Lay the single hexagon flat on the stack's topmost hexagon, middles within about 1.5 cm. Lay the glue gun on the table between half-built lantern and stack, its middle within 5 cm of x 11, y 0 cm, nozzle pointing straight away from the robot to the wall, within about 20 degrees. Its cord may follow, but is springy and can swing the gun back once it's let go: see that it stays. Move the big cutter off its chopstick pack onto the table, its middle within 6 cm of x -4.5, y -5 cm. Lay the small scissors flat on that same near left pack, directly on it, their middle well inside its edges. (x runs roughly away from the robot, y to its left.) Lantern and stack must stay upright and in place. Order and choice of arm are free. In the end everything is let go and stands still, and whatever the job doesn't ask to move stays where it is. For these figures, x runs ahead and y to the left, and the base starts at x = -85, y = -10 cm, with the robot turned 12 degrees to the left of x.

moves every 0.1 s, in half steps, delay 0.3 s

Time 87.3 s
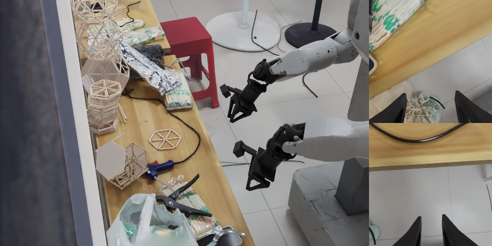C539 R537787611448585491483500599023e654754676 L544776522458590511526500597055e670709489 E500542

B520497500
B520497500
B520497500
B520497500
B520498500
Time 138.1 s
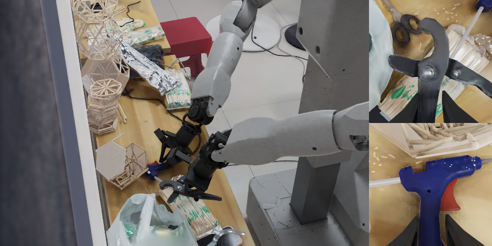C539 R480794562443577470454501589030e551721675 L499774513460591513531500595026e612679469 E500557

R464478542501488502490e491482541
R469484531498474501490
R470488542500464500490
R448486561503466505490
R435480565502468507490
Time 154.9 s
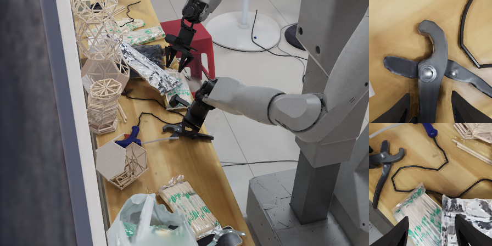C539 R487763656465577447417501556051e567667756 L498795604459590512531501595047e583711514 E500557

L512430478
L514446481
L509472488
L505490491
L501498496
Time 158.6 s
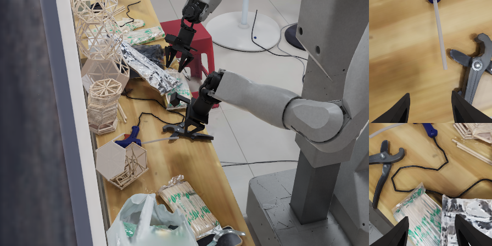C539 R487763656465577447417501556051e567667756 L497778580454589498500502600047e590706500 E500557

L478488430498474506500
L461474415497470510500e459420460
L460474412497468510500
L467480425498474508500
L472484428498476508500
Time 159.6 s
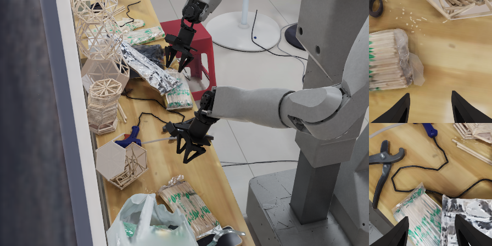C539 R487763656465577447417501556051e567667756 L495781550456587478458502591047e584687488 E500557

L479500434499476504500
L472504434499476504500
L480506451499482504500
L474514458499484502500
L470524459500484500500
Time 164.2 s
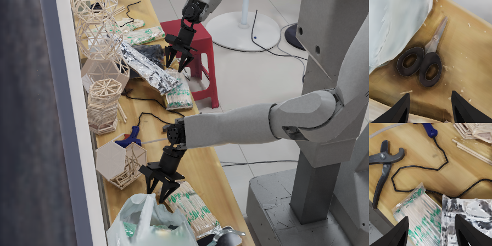C539 R487763656465577447417501556051e567667756 L474790518464584461426500567047e582697498 E500557

L492510498
L492510498
L495506496
hold
hold
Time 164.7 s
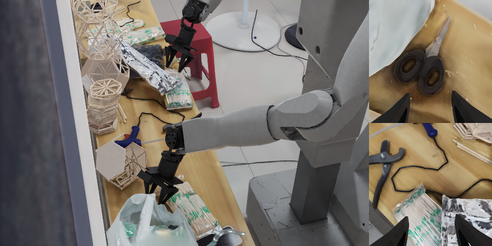C539 R487763656465577447417501556051e567667756 L473794516464584460426499567047e581698500 E500557

hold
L499496502
L499496502
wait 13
L496502499
L491506495
L491506495498502499500
L492506498
L491504495
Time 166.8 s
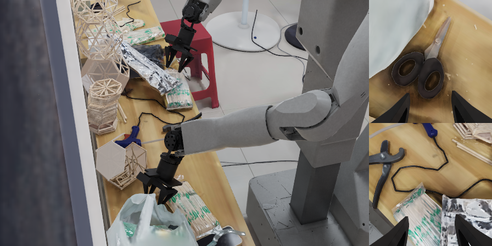C539 R487763656465577447417501556051e567667756 L472795516463584460426499567047e581698501 E500557

L495500496
hold
L500496500500500500460
L500496500500500500460
L498496499500500500469
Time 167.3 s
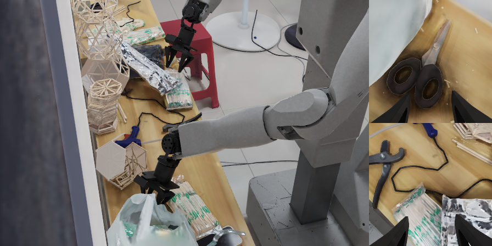C539 R487763656465577447417501556051e567667756 L470796515463584461426499567047e580699502 E500557

L498496499500500500489
hold
hold
hold
hold
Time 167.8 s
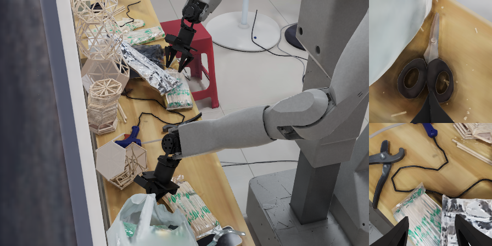C539 R487763656465577447417501556051e567667756 L470796515464584461426499567000e579699503 E500557

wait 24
L502490501
L502480501
L497480503500490500540
L491484510500480500540
L486492513500476500533
L487500523500478500512
L492502523500486500500e474494526
L493500511
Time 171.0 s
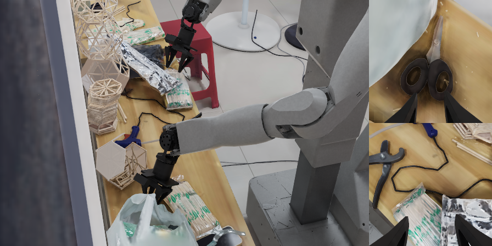C539 R487763656465577447417501556051e567667756 L470794515468585457420500560040e578699504 E500557

L492502498
L498508491e509516511
L502512494e511520513
L509516498
L512514503
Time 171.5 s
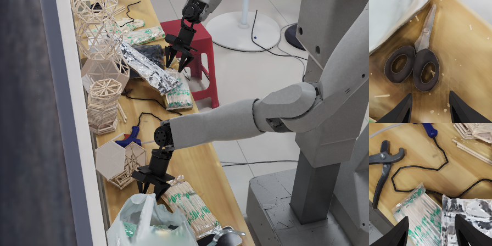C539 R487763656465577447417501556051e567667756 L467795519470584455416499555042e574700510 E500557

L505504505
L501500504
L499498504
hold
hold
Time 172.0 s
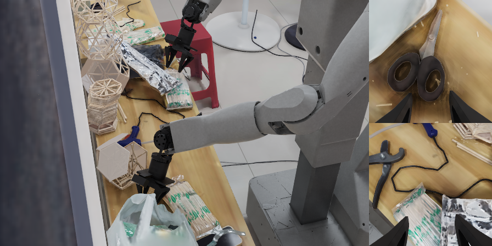C539 R487763656465577447417501556051e567667756 L468797518471584455416500554042e575702511 E500557

hold
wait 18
L501490498
L501484498501500502500
L501478496
L503474497
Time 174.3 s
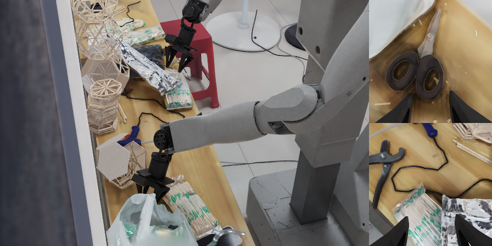C539 R487763656465577447417501556051e567667756 L468797518471584455416500554042e575701511 E500557

L509480482498498499517
L505480472498498501517
L502484476499498502509
L503496482
L503504488
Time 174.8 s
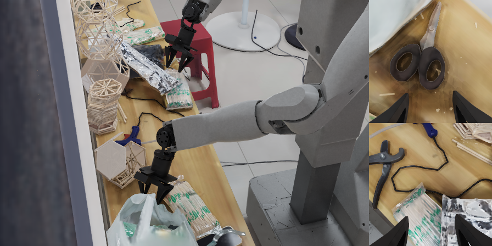C539 R487763656465577447417501556051e567667756 L470795519471585456417500555058e575699508 E500557

L503506490
L504510495e512518509
L502510494e511520513
L506518500
L507514504
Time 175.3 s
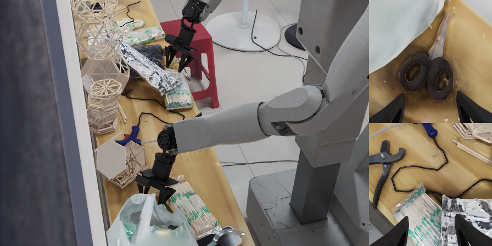C539 R487763656465577447417501556051e567667756 L470796515470585456416498554058e577699506 E500557

L504504501
L504502501
L504502501500504500489
L504502501500506500489
L504502499500510500484
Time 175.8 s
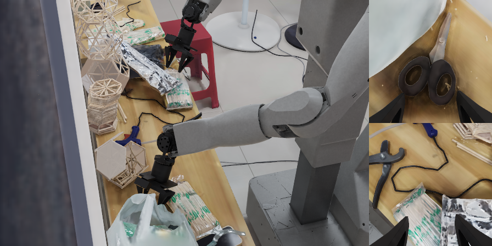C539 R487763656465577447417501556051e567667756 L470797515470584455416499554058e578701508 E500557

L505500497499510498492
L506498493499506498500
L502496494
L502496494
L502496494
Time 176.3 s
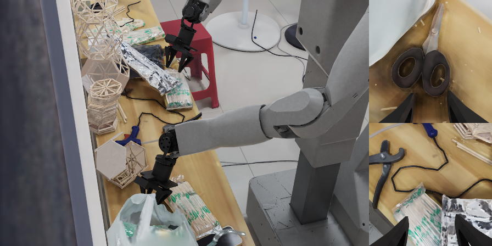C539 R487763656465577447417501556051e567667756 L470798517467585458420498560037e578701507 E500557

L502496494
L502496494
L501496496
L501496498
L501496498
L501496498
L501496498
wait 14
L494498500508498510500
L487500503513496520500
L491506493510496515500
L501510490
L494506492
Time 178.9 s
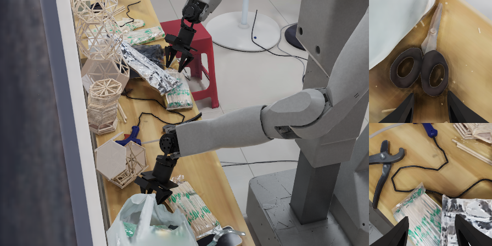C539 R487763656465577447417501556051e567667756 L468798516462584461420491560038e579701506 E500557

L492506490e503510513
L496506493e505512512
L500500500 B500500500
L500500500
L497498512
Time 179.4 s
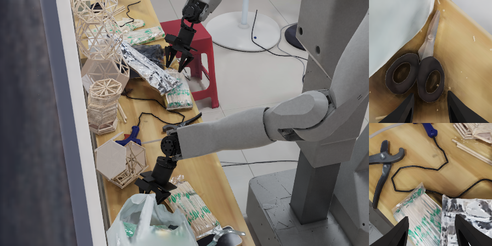C539 R487763656465577447417501556051e567667756 L467797515460584462420488559038e581702505 E500557

L493496504
L494496507
L494494507
L494494507
L490494506496502501500
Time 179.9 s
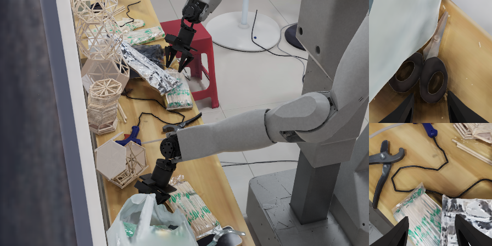C539 R487763656465577447417501556051e567667756 L468798513461584461419489558038e581703506 E500557

L489496503488502497500
L489496501490500497500
L491498502
L494500498
L497502497
L499504498
L500500500
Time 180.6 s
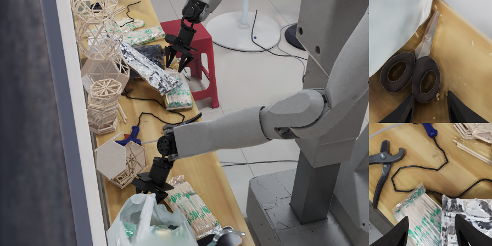C539 R487763656465577447417501556051e567667756 L466798515462582458419493559038e578703509 E500557

L500500500
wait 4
L503500497500500500496
L508500494
L505500495500500500464
L504500501500500500467
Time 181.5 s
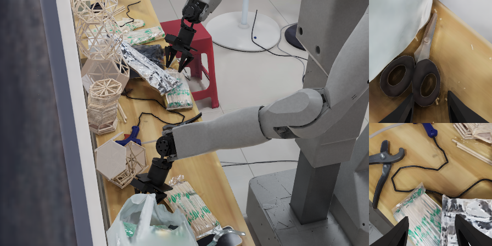C539 R487763656465577447417501556051e567667756 L465798514462582457419493558036e578703509 E500557

L503500503500500500472
L503498505500500500472
L503498503500500500472
hold
hold
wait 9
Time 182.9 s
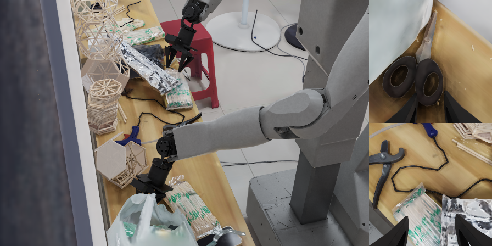C539 R487763656465577447417501556051e567667756 L465798514461582457419493559030e578703509 E500557

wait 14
L505490505500504500490
L509482511500508500490
L518464519502516501490
L520446524501522502490
L521432522499528504490
L521426520496532505490
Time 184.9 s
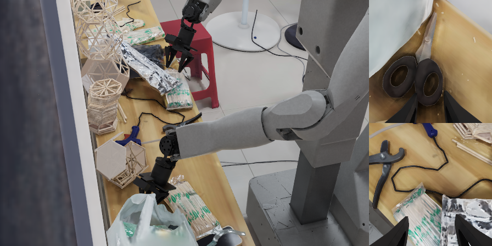C539 R487763656465577447417501556051e567667756 L469797517461583460423494563030e581702504 E500557

L523432513498534506490
L530442504500534506490
L540460490499536504490
L549472478499536504490
L551474474499536504490
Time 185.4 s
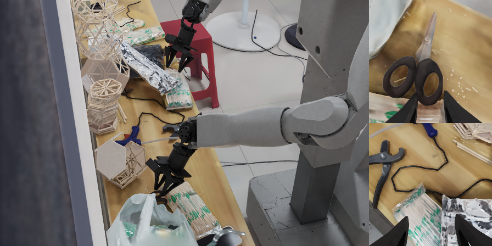C539 R487763656465577447417501556051e567667756 L480787525451583473443493582030e592696490 E500557

L551474474499536504490
L548472478498538506490
L543472479498536506490e571478459
L521474483499522504490e551496479
L526484488501518502490
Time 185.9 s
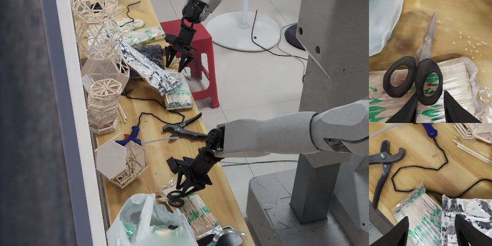C539 R487763656465577447417501556051e567667756 L496786521445583491473493596029e606688477 E500557

L535492493500522500490
L526484497499524504490
L510480492499516504490e528492489
L503484490499508504490e524500496
L502494499501504504490
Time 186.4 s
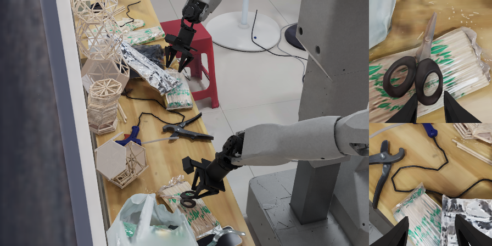C539 R487763656465577447417501556051e567667756 L506785519444583502493493600029e617685471 E500557

L507502504
L503498505
L495492505501504504490
L495490505500506506490
L491488502500504506490
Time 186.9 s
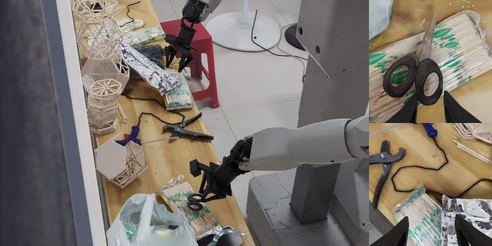C539 R487763656465577447417501556051e567667756 L511787517445584503496494600029e621685469 E500557

L490486499
L487486503
L484484504
L483484502
L484484504
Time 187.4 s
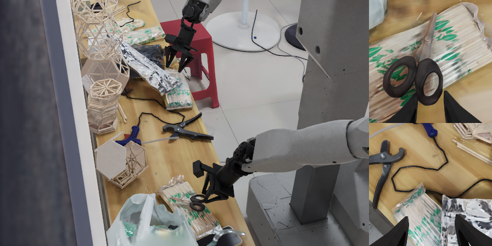C539 R487763656465577447417501556051e567667756 L512788518445583504498494600029e622685469 E500557

L484484504
L487486501
L491488502
L494490500
L496494501
L498496499
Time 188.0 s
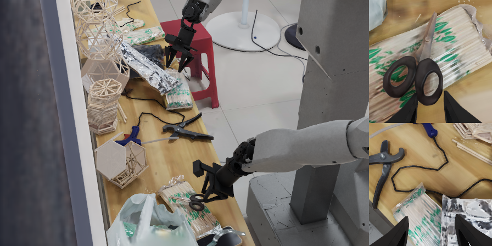C539 R487763656465577447417501556051e567667756 L511787518444583504499494600029e622685469 E500557

L498496499
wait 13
L499502498
L497508497
L497510497
L496512499
L497514503
L498512506
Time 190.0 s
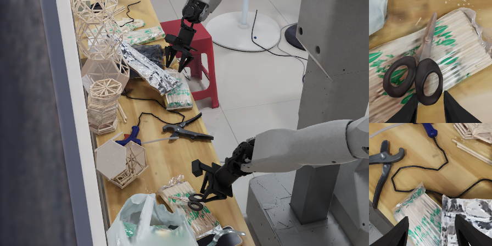C539 R487763656465577447417501556051e567667756 L510788517443582504499494600029e621686470 E500557

L503512505e506514508
L505514504e508514508
L512516503
L511512505
L505504505
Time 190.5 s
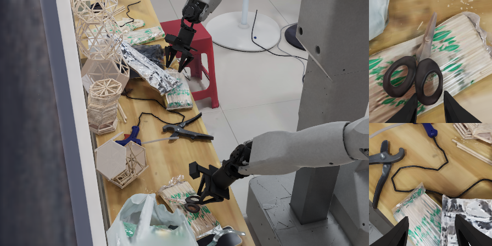C539 R487763656465577447417501556051e567667756 L508789517442581504498494600029e621687471 E500557

L505502504
L505502504
L505502504
L504502501
L503502503
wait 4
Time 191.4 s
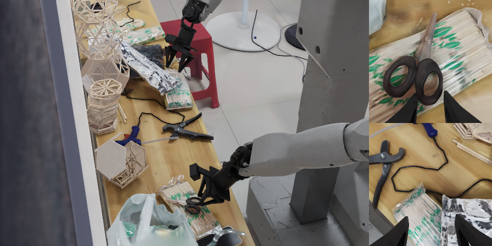C539 R487763656465577447417501556051e567667756 L509791517442582505499493600029e621688471 E500557

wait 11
L500496500
hold
L500496500500500500516
L500496500500500500516
L501496498500500500514
hold
hold
hold
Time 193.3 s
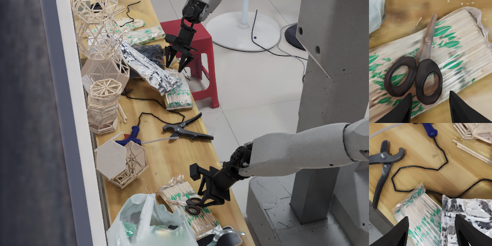C539 R487763656465577447417501556051e567667756 L509791517443582505499493600044e622688471 E500557

hold
L510476501
L521454500
L538430498
L546416490
L542420489
L536436491
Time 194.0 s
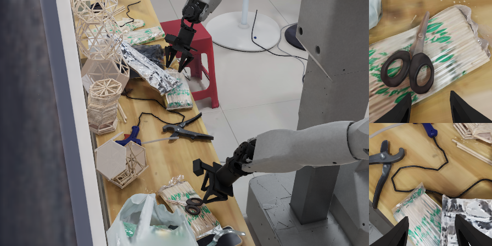C539 R487763656465577447417501556051e567667756 L515783519443582505500493600044e626684468 E500557

L521464493
L507486498
L498494499
L498496499
L498494499
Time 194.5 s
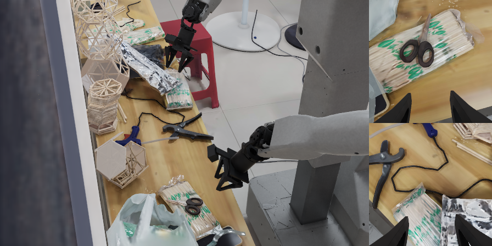C539 R487763656465577447417501556051e567667756 L521773518443582505499494600044e633677464 E500557

L498494501
L498496499
L498496499
L498496499
L498496501
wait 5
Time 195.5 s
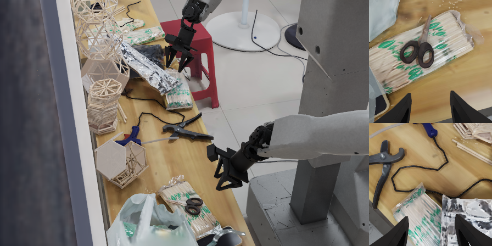C539 R487763656465577447417501556051e567667756 L521772518443582505499493600044e633677464 E500557

hold
hold
hold
hold
hold
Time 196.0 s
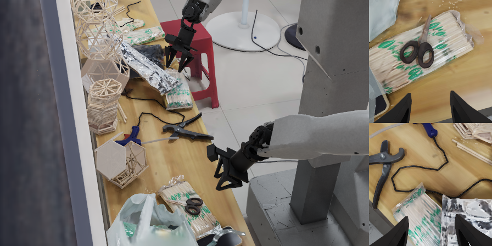C539 R487763656465577447417501556051e567667756 L521772518443582505499493600044e633677464 E500557

hold
hold
hold
hold
hold
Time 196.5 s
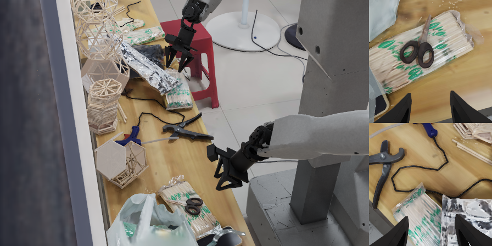C539 R487763656465577447417501556051e567667756 L521772518443582505499493600044e633677464 E500557

done
